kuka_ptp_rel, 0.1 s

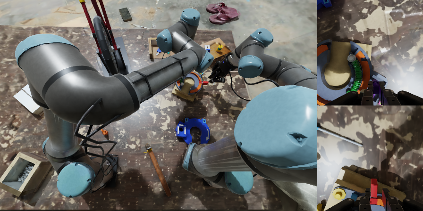R joints 66 -83 115 -116 -76 -113, 498 -316 124, 1 26 -97, -100 3 0, 24. L joints 43 -56 75 -106 -93 -26, 555 -124 127, -8 1 -100, 37 93 -2, 13. Camera 82 12 780, 36 -3 -93, -1 -100 2

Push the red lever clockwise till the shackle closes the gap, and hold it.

L: GRIP(0.0)
